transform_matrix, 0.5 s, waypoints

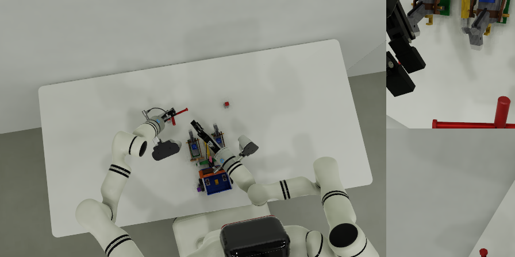R 425 28 173, 87 38 -32, -18 -36 -91, 23. L 503 107 129, 40 -39 -83, -7 89 -45, 16. Camera 222 81 1385, 16 -3 -99, -25 -97 -1
right matrix: 0.467 -0.181 0.865 0.425 -0.850 -0.362 0.383 0.028 0.244 -0.914 -0.323 0.173; gripper: 0.023
left matrix: -0.915 -0.069 0.397 0.503 -0.234 0.892 -0.385 0.107 -0.327 -0.446 -0.833 0.129; gripper: 0.016

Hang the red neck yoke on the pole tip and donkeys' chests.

right matrix: 0.467 -0.179 0.866 0.425 -0.849 -0.364 0.383 0.028 0.246 -0.914 -0.322 0.173; gripper: 0.024
left matrix: -0.914 -0.139 0.382 0.504 -0.312 0.842 -0.441 0.070 -0.260 -0.522 -0.812 0.151; gripper: 0.000
